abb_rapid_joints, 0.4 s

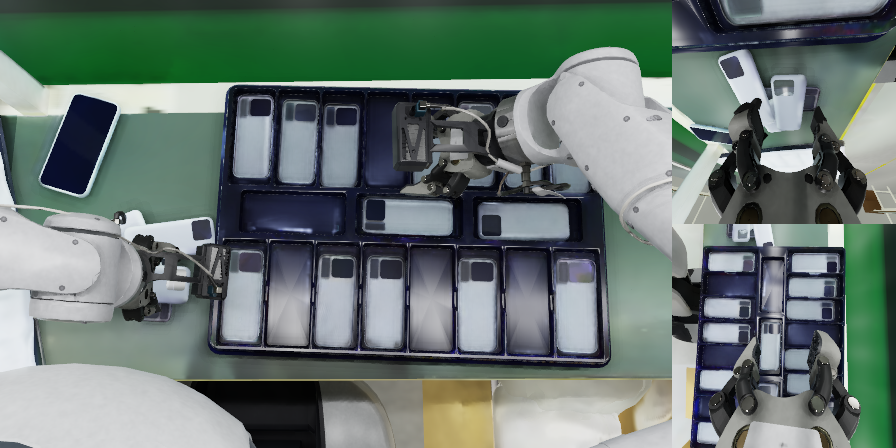R joints 28 -21 -50 -91 -51 -54 -16, 374 -265 170, 0 71 -71, 100 0 0, 69. L joints -1 -66 30 -118 25 8 -64, 236 75 68, 6 0 -100, -100 7 -6, 63. Camera 151 -196 900, 19 3 -98, 0 -100 -3
T_ROB_R: MoveAbsJ [28.2,-21.3,-49.7,-91.3,-50.6,-54.2,-15.6], vmax, fine, tool0;
T_ROB_R: g_MoveTo 69.4;
T_ROB_L: MoveAbsJ [-0.5,-65.7,30.3,-117.8,25.5,7.6,-63.6], vmax, fine, tool0;
T_ROB_L: g_MoveTo 62.7;

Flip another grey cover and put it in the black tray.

T_ROB_R: MoveAbsJ [31.9,-23.2,-55.2,-91.3,-50.2,-52.5,-18.0], vmax, fine, tool0;
T_ROB_R: g_MoveTo 68.1;
T_ROB_L: MoveAbsJ [3.2,-68.6,30.9,-112.8,27.2,7.1,-62.5], vmax, fine, tool0;
T_ROB_L: g_MoveTo 63.9;
